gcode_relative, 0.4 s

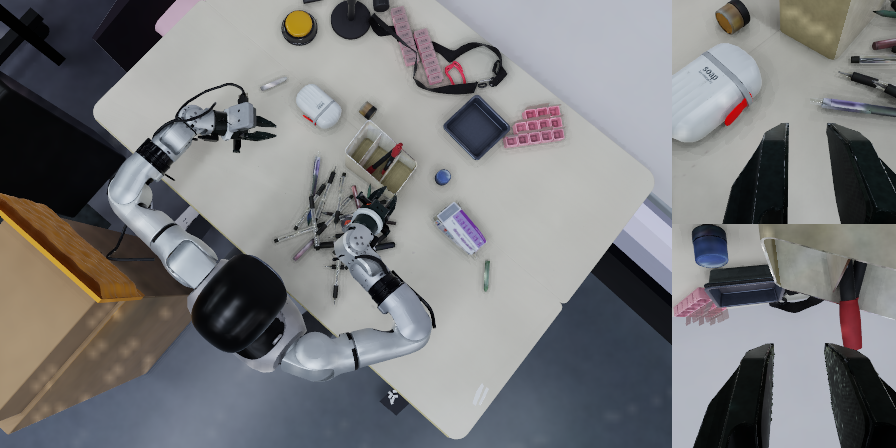R 350 -53 140, 81 5 -58, 3 99 13, 22. L 300 226 133, 55 -66 -51, -77 -64 1, 17. Camera 138 -98 1328, 8 8 -99, 63 -77 -1

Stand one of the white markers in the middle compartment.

T1 G91 G1 X-24.0 Y-27.0 Z-18.7 A2.4 B14.5 C-7.6 S22.2
T2 G91 G1 X0.0 Y0.0 Z0.0 A0.0 B0.0 C0.0 S16.6
